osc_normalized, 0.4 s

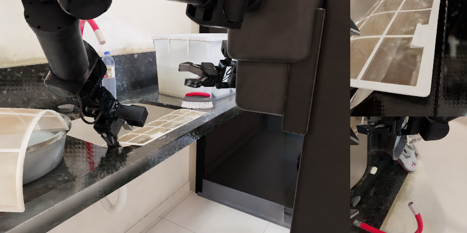R 278 -21 166, 65 76 4, 68 -61 40, 85. L 328 225 -1, 14 -63 -77, -15 75 -64, 65. Camera -268 811 328, 54 -78 -30, -82 -57 0

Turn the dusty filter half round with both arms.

[-0.001, -0.001, 0.004, 0.000, 0.000, 0.000, -0.60, -0.001, 0.003, -0.003, -0.002, -0.012, 0.002, 0.56]
